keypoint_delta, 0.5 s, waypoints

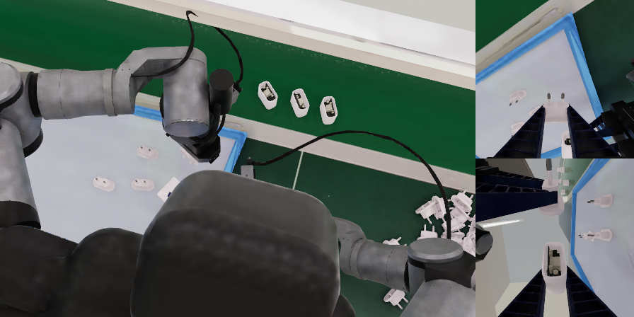R -121 1049 225, -91 0 41, 0 100 0, 26. L -86 1043 315, 0 100 0, 73 0 -68, 31. Camera 1167, 0 96 28, 100 0 0

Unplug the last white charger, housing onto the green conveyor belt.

R611479510525589538540532543 L446504490476501520521501478
